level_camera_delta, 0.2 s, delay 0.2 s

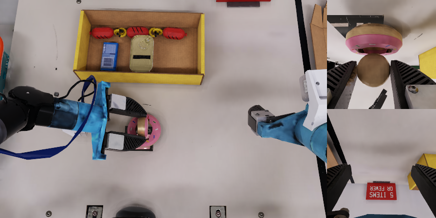R 237 547 150, -3 84 54, -100 0 -6, 95. L -57 633 135, 80 60 -1, 1 0 100, 45. Camera 834, -1 96 27, 100 1 0

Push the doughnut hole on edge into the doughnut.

R500498502501500500501 L500507500498500501455
